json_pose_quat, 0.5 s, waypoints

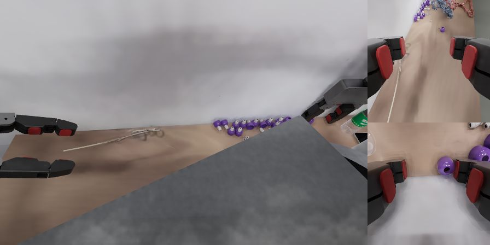R 301 -869 20, 10 -4 -99, 44 90 1, 106. L 471 189 309, -13 -78 -61, -98 19 -4, 106. Base. Head -25 55. Camera 126 -28 778, 50 -22 -84, -42 -91 -1
{"right": {"position": [0.301, -0.869, 0.020], "rotation": [0.051, 0.224, 0.973, -0.008], "gripper": 0.106}, "left": {"position": [0.471, 0.189, 0.309], "rotation": [0.329, 0.564, -0.699, 0.293], "gripper": 0.106}, "base": [0.000, 0.000, 0.000], "head": [-0.436, 0.959]}

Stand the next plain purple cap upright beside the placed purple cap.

{"right": {"position": [0.300, -0.869, 0.016], "rotation": [0.051, 0.221, 0.974, -0.007]}, "left": {"position": [0.471, 0.188, 0.309]}, "head": [-0.434, 0.957]}
